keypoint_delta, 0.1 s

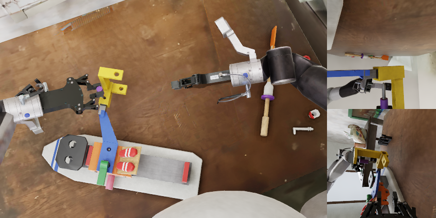R 38 833 309, -96 28 -8, 25 94 23, 21. L -164 801 281, 90 27 34, -36 2 93, 14. Camera 979, 0 96 28, 100 0 0

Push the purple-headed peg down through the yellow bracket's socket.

R500500500499496499501504501 L501503502507498484496498511
